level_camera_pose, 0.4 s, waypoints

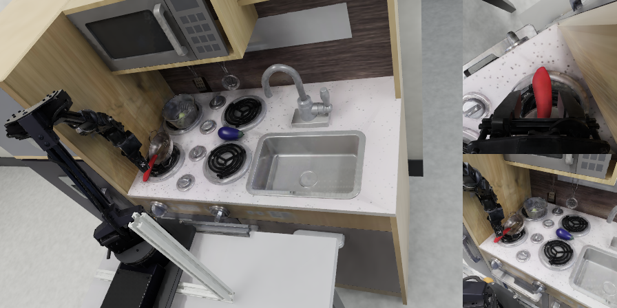R -515 631 611, -1 100 -2, -68 1 74, 44. Camera 700, -29 72 64, 93 37 0
R371658403499600498432501574044

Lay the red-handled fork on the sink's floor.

R373663403500600499433501574045
